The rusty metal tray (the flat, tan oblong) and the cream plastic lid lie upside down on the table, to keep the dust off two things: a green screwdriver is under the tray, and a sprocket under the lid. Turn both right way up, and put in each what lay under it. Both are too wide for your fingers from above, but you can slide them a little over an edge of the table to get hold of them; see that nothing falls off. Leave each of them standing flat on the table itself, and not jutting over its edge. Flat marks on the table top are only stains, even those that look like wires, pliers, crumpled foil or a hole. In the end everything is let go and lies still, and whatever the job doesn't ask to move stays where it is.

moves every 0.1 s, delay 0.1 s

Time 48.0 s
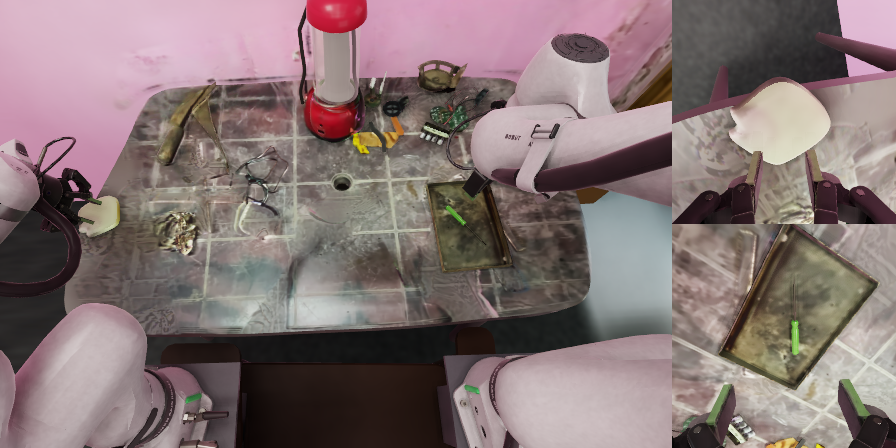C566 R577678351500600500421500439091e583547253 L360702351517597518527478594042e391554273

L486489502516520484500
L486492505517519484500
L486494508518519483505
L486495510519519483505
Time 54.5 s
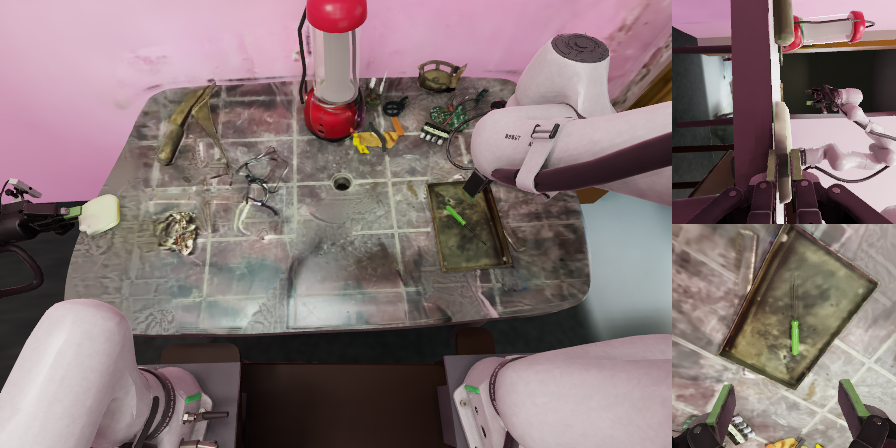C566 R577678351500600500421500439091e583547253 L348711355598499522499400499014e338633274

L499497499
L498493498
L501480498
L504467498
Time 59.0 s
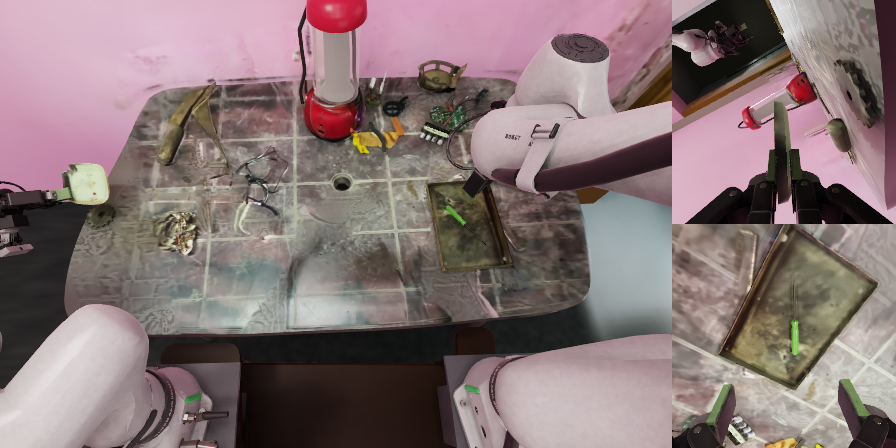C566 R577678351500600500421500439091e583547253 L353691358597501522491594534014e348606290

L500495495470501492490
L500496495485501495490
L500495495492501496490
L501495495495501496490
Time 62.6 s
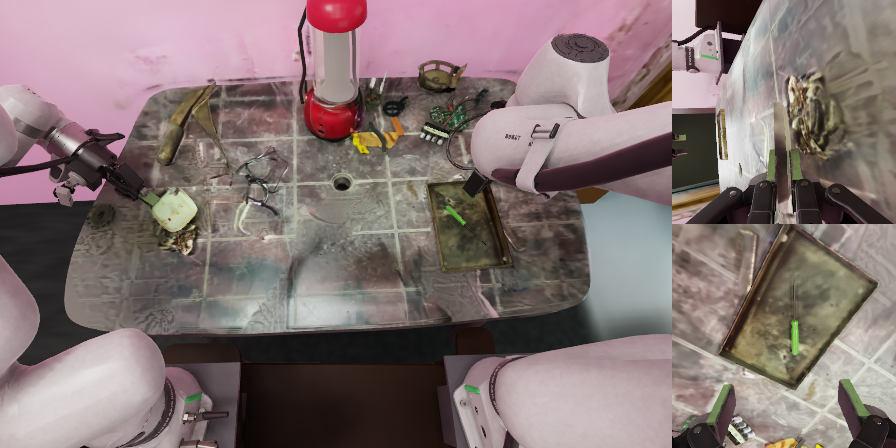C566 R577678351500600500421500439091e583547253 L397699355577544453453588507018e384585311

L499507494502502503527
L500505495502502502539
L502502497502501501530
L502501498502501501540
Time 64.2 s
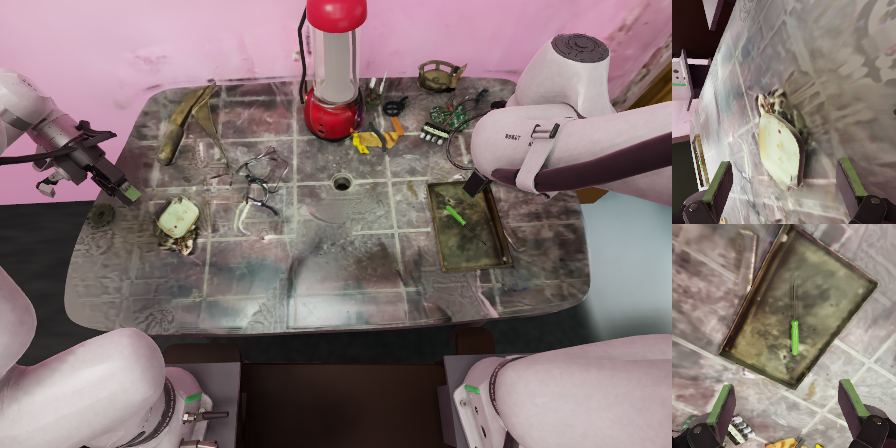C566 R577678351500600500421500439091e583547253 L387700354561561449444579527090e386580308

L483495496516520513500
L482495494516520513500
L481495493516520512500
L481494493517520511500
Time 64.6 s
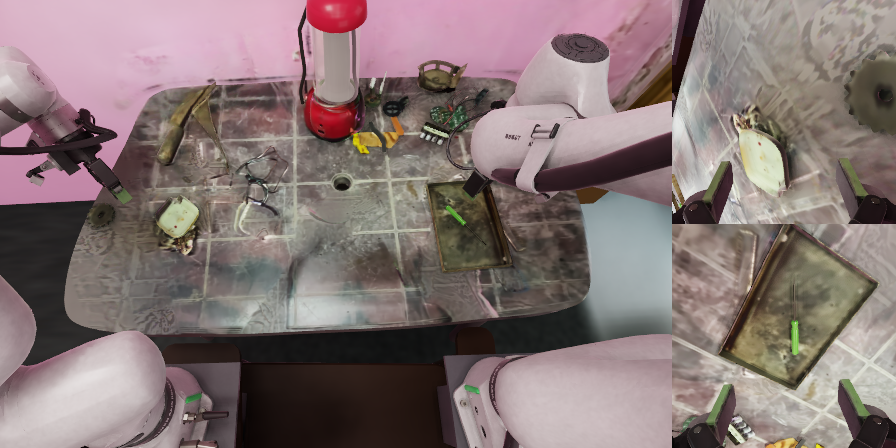C566 R577678351500600500421500439091e583547253 L380699355542576450441565549090e391573303

L480494493517520511500
L480495493518520509500
L481495493519520508500
L481495492519520506500
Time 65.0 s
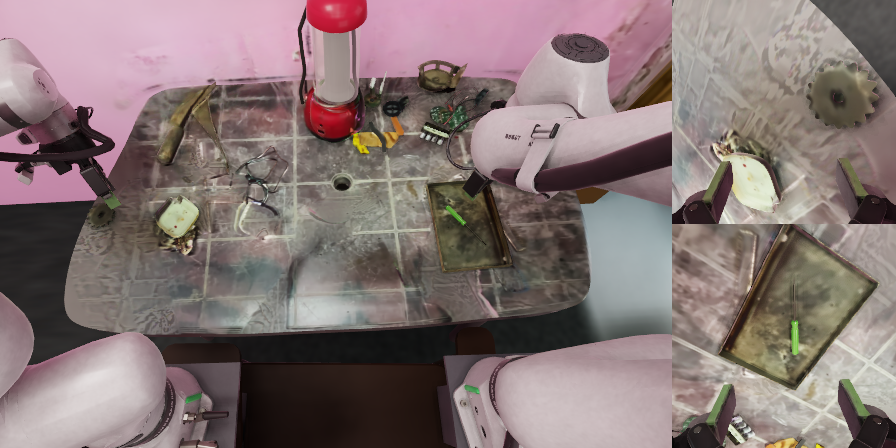C566 R577678351500600500421500439091e583547253 L374699355524587458446548569090e395565297

L481495492520520505500
L480494492520520505500
L479494492520519505500
L484494492514514504500
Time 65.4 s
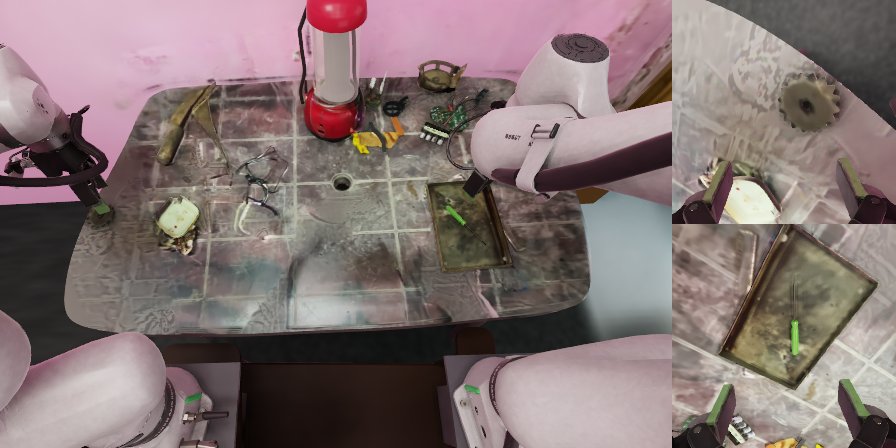C566 R577678351500600500421500439091e583547253 L368699355512595473459530586090e398559289

L486494492512513503500
L487495494512513503500
L486496496512512503500
L489496496509509503500
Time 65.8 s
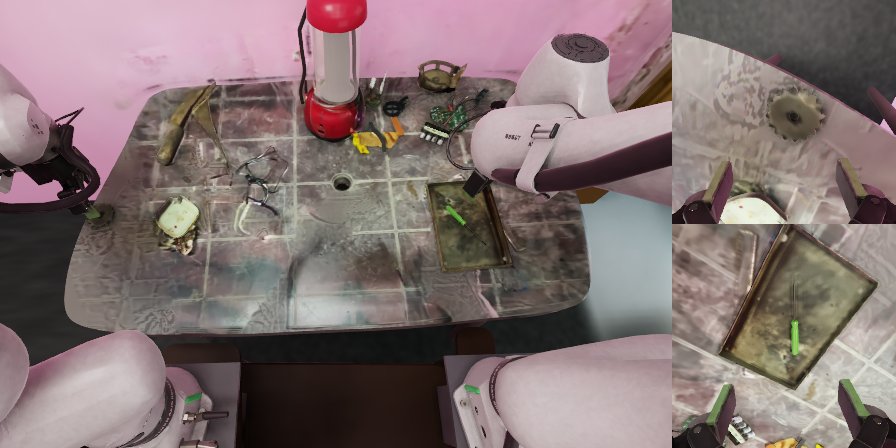C566 R577678351500600500421500439091e583547253 L364699355506599485470516594090e399556284

L490496496508508502500
L490495497508509503500
L489496498509510503500
L490496497508509502500
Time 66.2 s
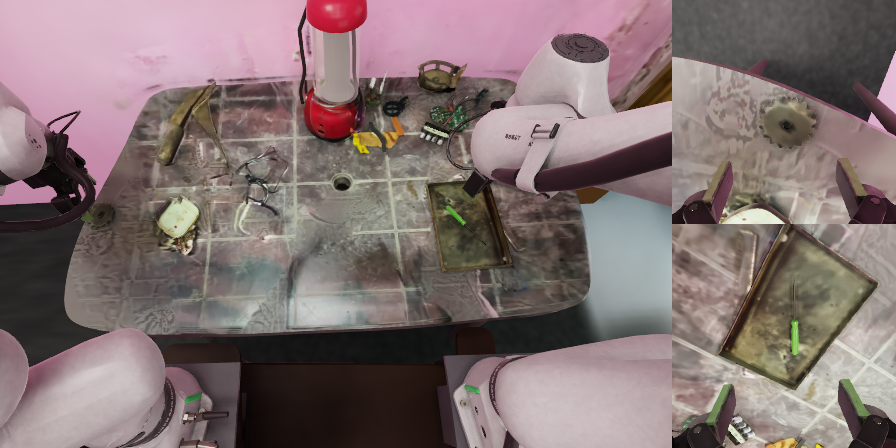C566 R577678351500600500421500439091e583547253 L362699354502600493477507597090e400555281

L491496496507507502500
L494495497505505501500
L497495498503503500500
L498496499
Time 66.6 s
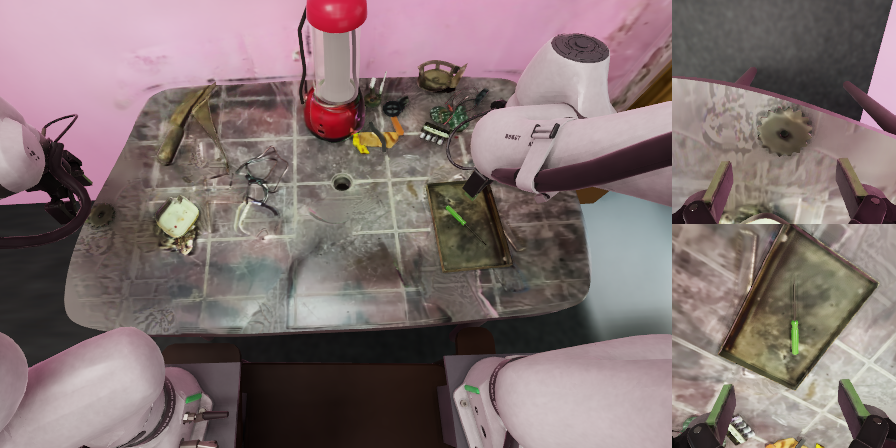C566 R577678351500600500421500439091e583547253 L359699354500600498484502599090e400554279

L499496500
L499497501
L499497501
L499497500
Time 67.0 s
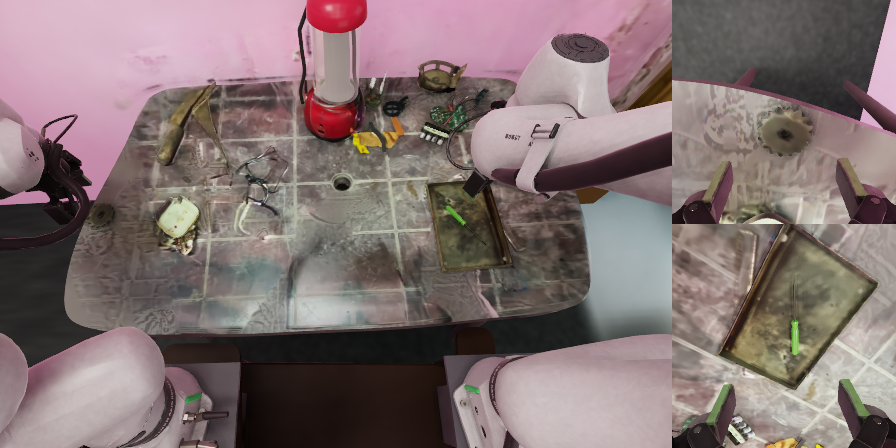C566 R577678351500600500421500439091e583547253 L359698353500600499485501599090e400554278

L499498500
hold
hold
hold
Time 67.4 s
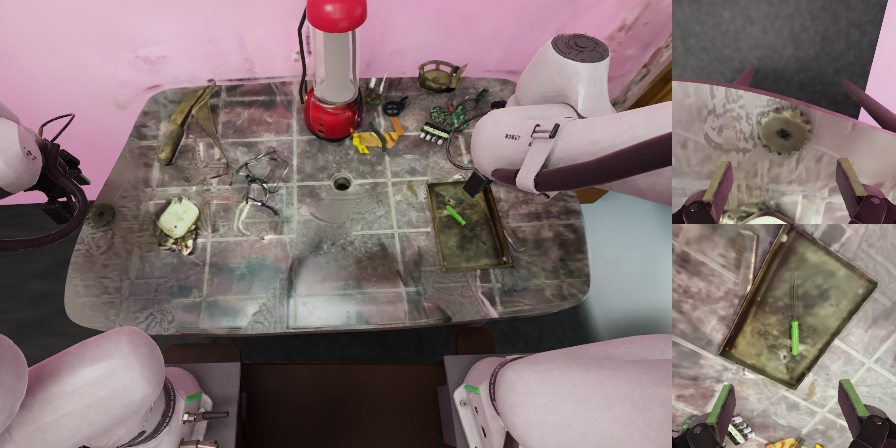C566 R577678351500600500421500439091e583547253 L359697354500600500485500599090e400553278

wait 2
L500505500
L501509500
L501520500
L501528501
L501532502
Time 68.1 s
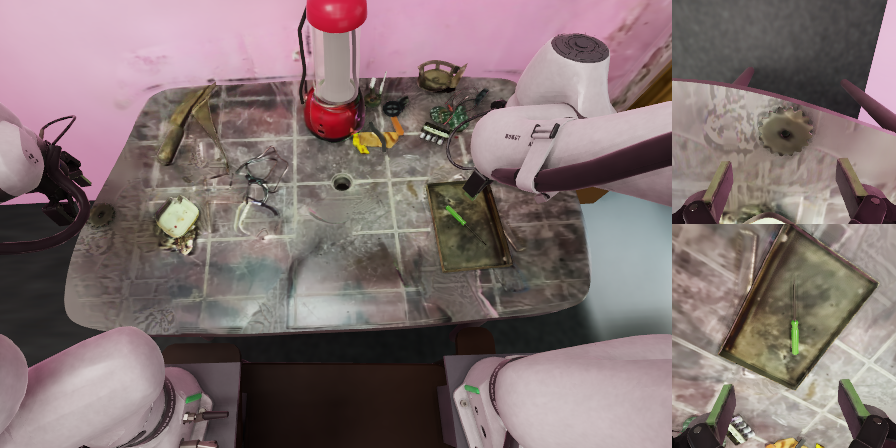C566 R577678351500600500421500439091e583547253 L359699353500600500485500599090e400554278

L501533503
L500530504
L500526505
L500522506
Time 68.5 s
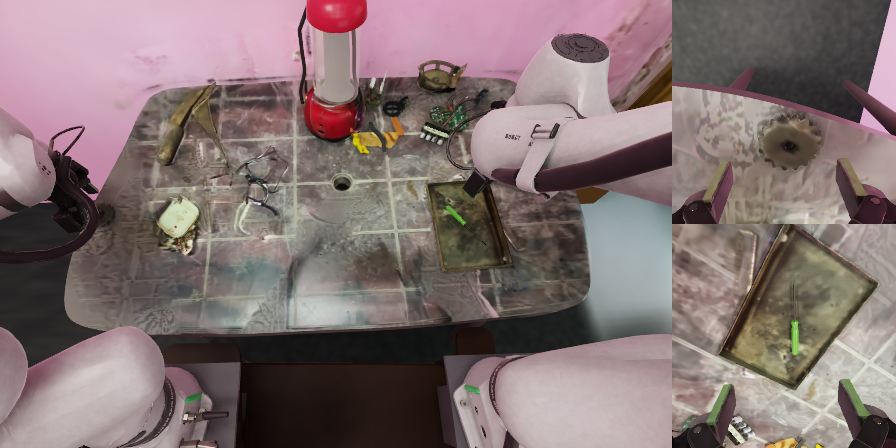C566 R577678351500600500421500439091e583547253 L360706352500600500485500599090e398556282

L499520506
L499518507499500500495
L499518507499500500495
L499516507
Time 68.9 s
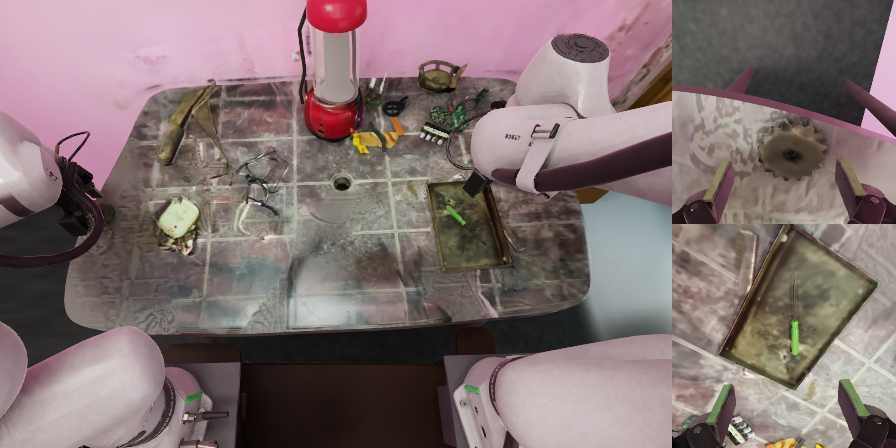C566 R577678351500600500421500439091e583547253 L360710352500600500485500599087e396558285

L499515508
L499513508
L498511508
L498509509
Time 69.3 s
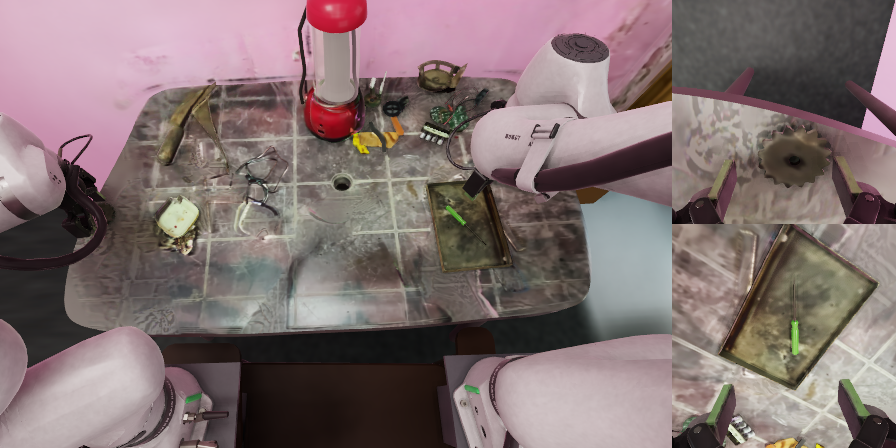C566 R577678351500600500421500439091e583547253 L360712351500600500485500599085e395558286

L498508509
L498508509
L499508508
L499508507
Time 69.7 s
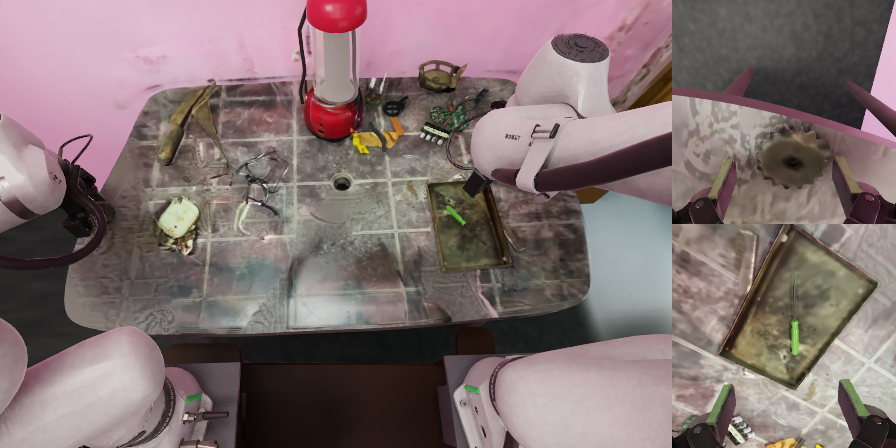C566 R577678351500600500421500439091e583547253 L360712352500600500485500599085e395559287

L500507505
L500504503
hold
hold
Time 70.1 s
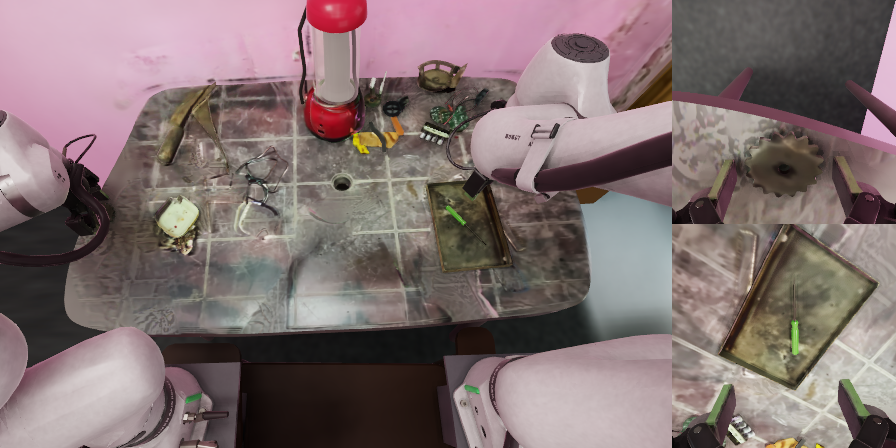C566 R577678351500600500421500439091e583547253 L360715354500600500486500599085e394561289

L499497498
L499497498
L500497498
L500497498
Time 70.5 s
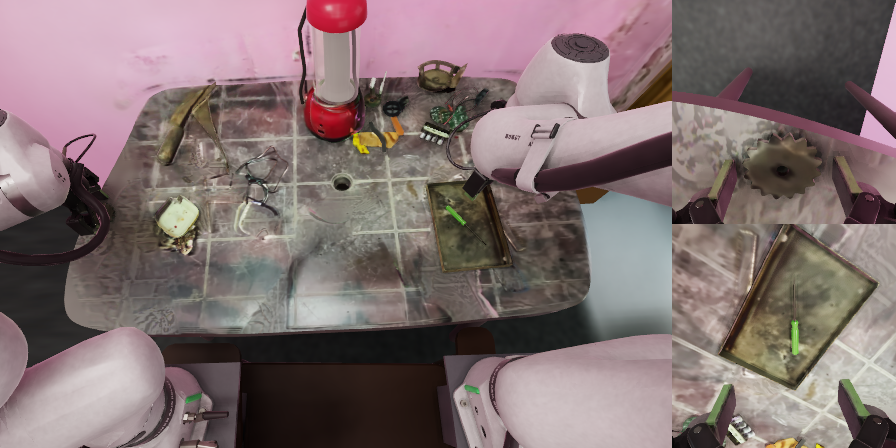C566 R577678351500600500421500439091e583547253 L359715354500600500485500599085e394561290

L501497498
L501497498
L501497498
L501497498
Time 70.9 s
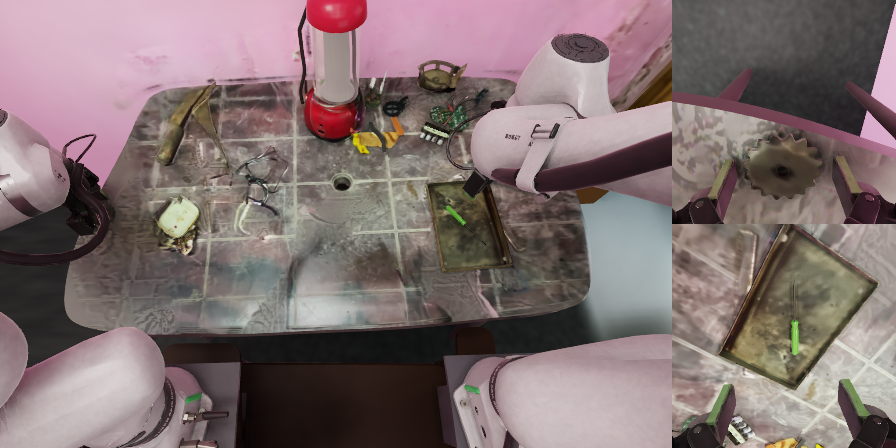C566 R577678351500600500421500439091e583547253 L359715354500600500485500599085e394561290

L501498498500500500460
L501498498500500500460
L502499497500500500460
L502500497500500500460
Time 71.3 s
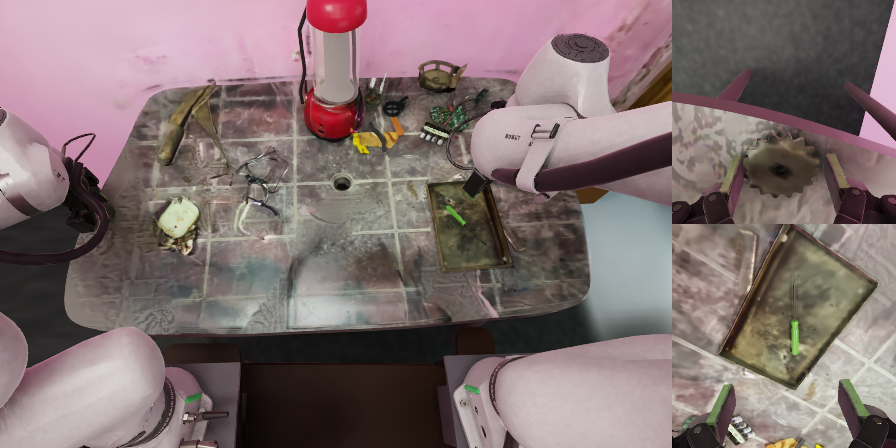C566 R577678351500600500421500439091e583547253 L359714354500600500485500599069e394561290

L502500497500500500460
L502500498500500500460
L501496498500500500460
L501492499
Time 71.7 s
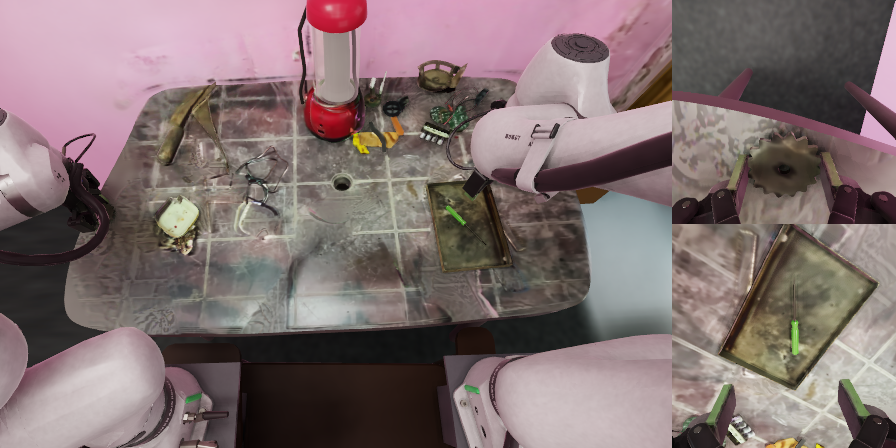C566 R577678351500600500421500439091e583547253 L360714354500600500485500599065e395560289

L509481499
L517471499
L531468498
L541469497
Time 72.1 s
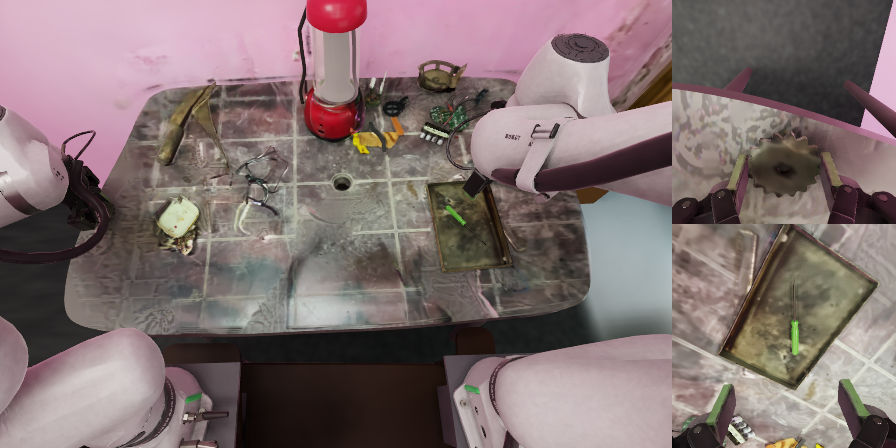C566 R577678351500600500421500439091e583547253 L362710354500600500485500599065e397558286

L544474495
L547481495
L548486494
L549489495
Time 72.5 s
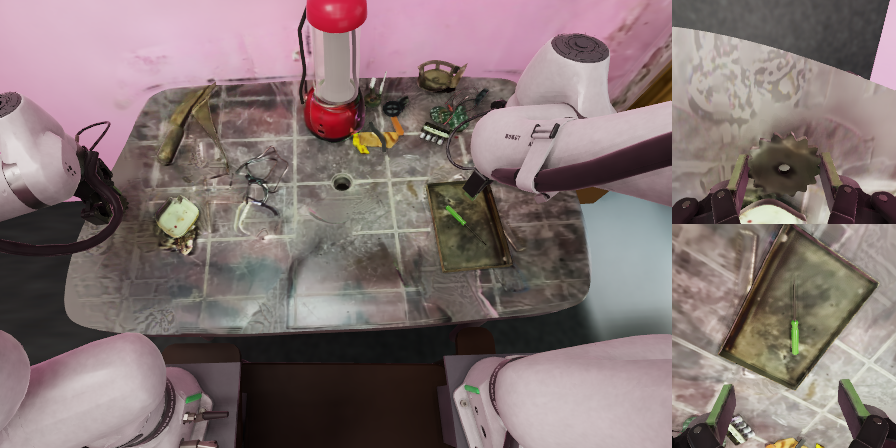C566 R577678351500600500421500439091e583547253 L374704354499600500485500599065e403554280

L550491496
L549491497
L544491497
L533492498
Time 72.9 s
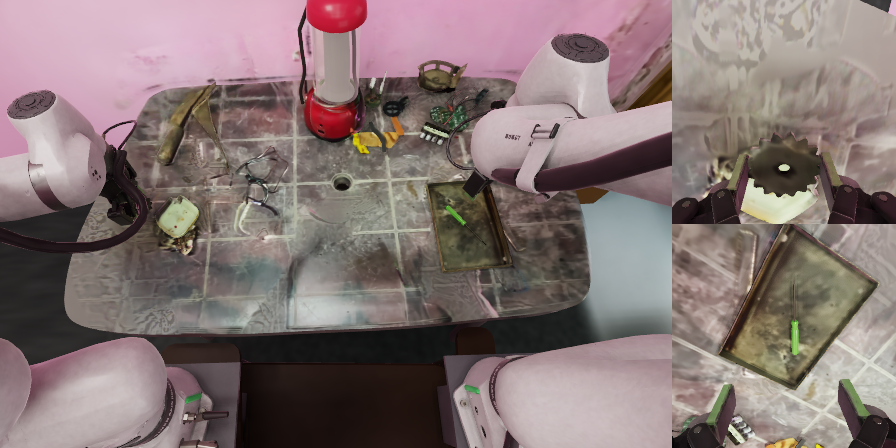C566 R577678351500600500421500439091e583547253 L389702353500600500485500599065e408552276

L527492498
L523492499
L521493500
L519494500
